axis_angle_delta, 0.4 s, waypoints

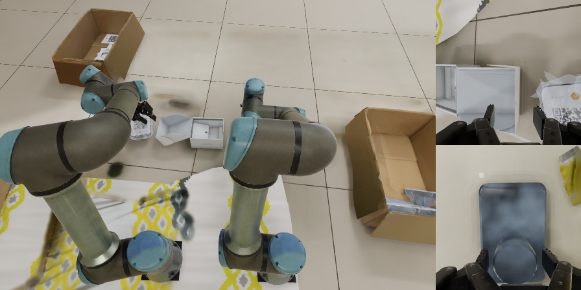R 553 -130 46, 0 0 -100, -100 4 0, 71. L 569 324 130, -2 -53 -85, 2 85 -53, 53. Camera -126 -11 1005, 54 2 -84, 2 -100 -1

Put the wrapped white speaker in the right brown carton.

right position: 0.0 0.0 0.0; rotation: -0.08 -0.92 -0.39 0.1; gripper: 1.4
left position: 0.0 0.0 0.0; rotation: 0.87 0.47 -0.13 0.1; gripper: 5.3
